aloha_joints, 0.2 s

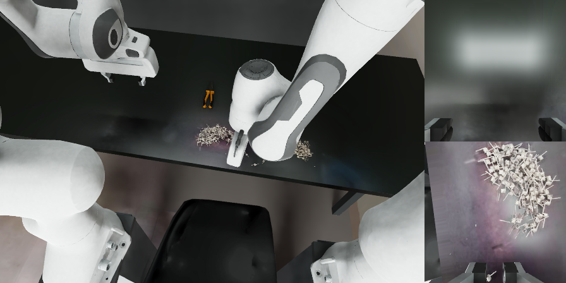R joints 15 22 20 -150 -35 169 35, 303 -27 38, 0 3 -100, 98 -19 -1, 14. L joints 6 0 -4 -154 0 154 47, 412 324 140, 0 0 -100, 0 -100 0, 78. Camera -139 -1 707, 55 7 -83, 13 -99 0
[0.106, 0.000, -0.073, -2.690, -0.005, 2.684, 0.823, 1.00, 0.256, 0.386, 0.357, -2.611, -0.619, 2.950, 0.603, 0.18]

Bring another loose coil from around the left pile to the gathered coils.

[0.106, 0.000, -0.073, -2.690, -0.005, 2.684, 0.823, 1.00, 0.302, 0.376, 0.384, -2.505, -0.447, 2.823, 0.854, 0.19]
